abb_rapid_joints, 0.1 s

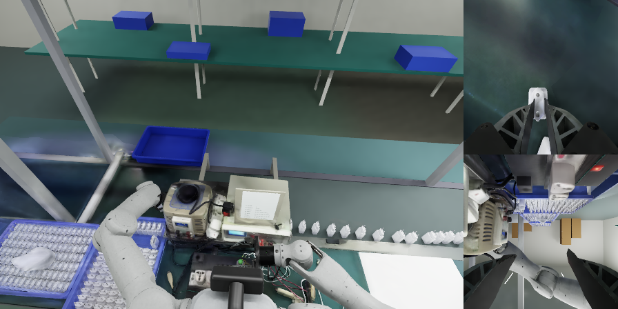R joints -81 -21 59 -134 -130 -11 -40, 241 19 267, 0 97 -26, -100 0 0, 70. L joints 173 45 -128 -57 -160 23 24, 575 450 62, 39 14 -91, 55 -83 11, 14. Camera -110 6 1178, 70 4 -71, 8 -100 2
T_ROB_R: MoveAbsJ [-80.5,-20.7,59.1,-133.8,-130.0,-11.4,-40.3], vmax, fine, tool0;
T_ROB_R: g_MoveTo 69.9;
T_ROB_L: MoveAbsJ [173.5,45.3,-127.8,-57.0,-159.7,22.9,23.5], vmax, fine, tool0;
T_ROB_L: g_MoveTo 14.1;

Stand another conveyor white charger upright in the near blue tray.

T_ROB_R: g_MoveTo 70.2;
T_ROB_L: MoveAbsJ [171.3,44.3,-127.4,-59.0,-159.5,23.1,24.9], vmax, fine, tool0;
T_ROB_L: g_MoveTo 7.3;
